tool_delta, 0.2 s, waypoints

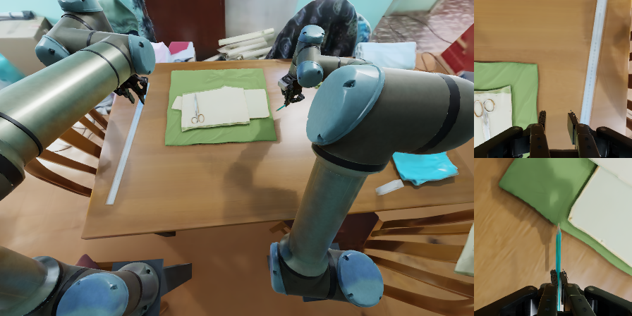R 256 687 630, 0 100 1, -62 0 79, 5. L -345 557 509, 0 100 0, -100 0 -9, 31. Camera 757, 3 90 44, 100 -3 0

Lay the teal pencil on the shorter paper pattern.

R553571502500500469495 L500500500
